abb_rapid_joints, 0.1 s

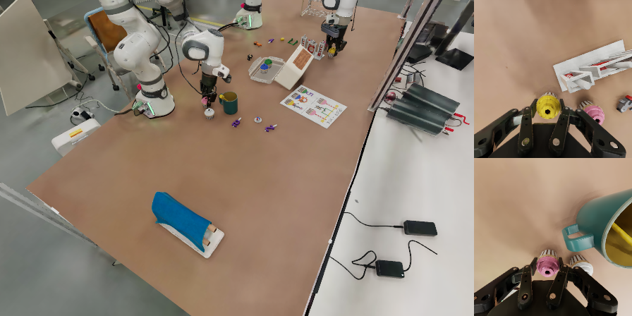R joints 13 -9 24 -172 -4 150 -22, 212 -401 30, -12 -23 -97, 88 -47 0, 53. L joints -17 38 1 -100 0 139 104, 648 363 33, 0 0 -100, -88 48 0, 52. Camera 861 -1148 858, -32 50 -81, 86 50 -3
T_ROB_R: MoveAbsJ [12.6,-8.5,23.6,-171.6,-4.2,149.6,-22.1], vmax, fine, tool0;
T_ROB_R: g_MoveTo 52.6;
T_ROB_L: MoveAbsJ [-16.6,38.4,1.2,-100.2,0.3,138.7,104.2], vmax, fine, tool0;
T_ROB_L: g_MoveTo 52.5;

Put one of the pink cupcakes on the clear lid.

T_ROB_R: g_MoveTo 53.0;
T_ROB_L: MoveAbsJ [-16.6,38.0,1.1,-100.6,0.2,138.7,104.3], vmax, fine, tool0;
T_ROB_L: g_MoveTo 52.0;
